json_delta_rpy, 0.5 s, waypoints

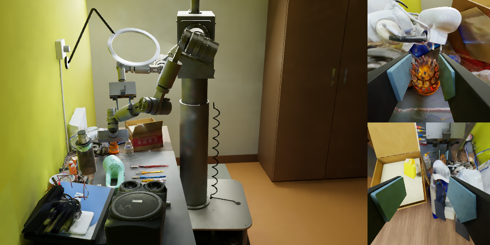R 411 -145 202, -12 68 -72, 98 18 1, 59. L 444 53 74, 17 -80 -57, -98 -20 -1, 34. Base. Camera 61 1986 883, 0 -94 -34, -100 0 0

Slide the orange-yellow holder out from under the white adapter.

{"right": {"position": {"x": 0.1, "y": -0.1, "z": 0.0}, "rotation": {"roll": 0.1, "pitch": 0.0, "yaw": 0.0}, "grip": 0.74}, "left": {"position": {"x": -2.0, "y": 28.2, "z": -6.3}, "rotation": {"roll": 0.3, "pitch": 0.0, "yaw": -0.1}, "grip": 0.35}}
